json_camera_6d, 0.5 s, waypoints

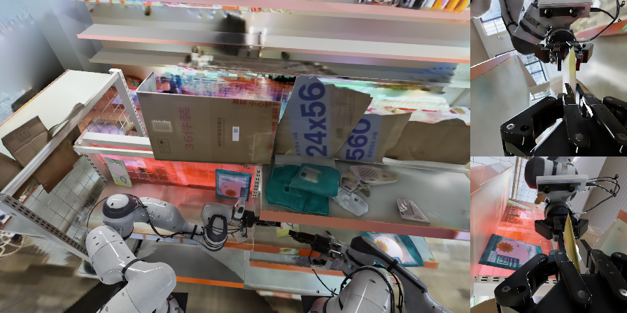R 250 347 993, -94 -34 0, 15 -39 -91, 26. L 193 310 1000, 98 21 6, -14 39 91, 9. Camera 1138, 3 -65 -76
{"right": {"position": [0.250, 0.347, 0.993], "rotation": [-0.305, 0.854, -0.421, 0.145, -0.395, -0.907], "gripper": 0.026}, "left": {"position": [0.193, 0.310, 1.000], "rotation": [-0.162, 0.896, -0.413, -0.143, 0.393, 0.908], "gripper": 0.009}}

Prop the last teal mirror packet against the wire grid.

{"right": {"position": [0.322, 0.369, 0.988], "rotation": [-0.306, 0.862, -0.404, 0.112, -0.389, -0.914], "gripper": 0.043}, "left": {"position": [0.172, 0.312, 1.005], "rotation": [-0.190, 0.904, -0.383, -0.171, 0.354, 0.920], "gripper": 0.000}}
